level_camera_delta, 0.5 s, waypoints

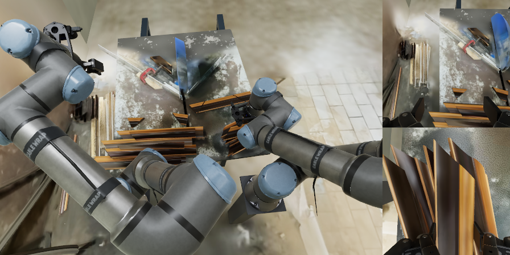R 241 940 498, 0 100 0, -25 0 97, 56. L -367 583 525, -3 88 47, 99 -3 11, 87. Camera 1003, -2 88 48, 100 2 0

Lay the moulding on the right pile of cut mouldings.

R500498500500500500524
